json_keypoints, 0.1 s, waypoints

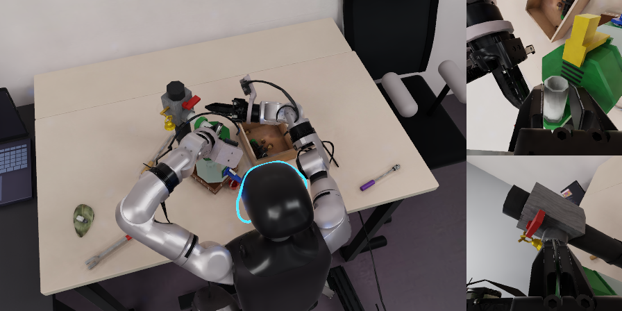R 414 28 241, 44 90 1, 45 -21 -87, 0. L 333 33 226, 58 -43 -69, -41 58 -70, 25. Camera -237 159 1067, 50 -15 -85, -29 -96 0
{"right": {"points": [361.3, -79.6, 240.5, 409.1, 30.5, 249.8, 418.0, 26.3, 232.4]}, "left": {"points": [263.8, 85.0, 308.6, 324.1, 46.2, 209.8, 342.5, 20.3, 241.4]}}

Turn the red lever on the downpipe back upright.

{"right": {"points": [360.7, -78.4, 242.3, 408.5, 31.7, 251.6, 417.4, 27.5, 234.2]}, "left": {"points": [271.7, 91.5, 309.3, 337.3, 45.3, 219.6, 345.6, 33.9, 233.7]}}
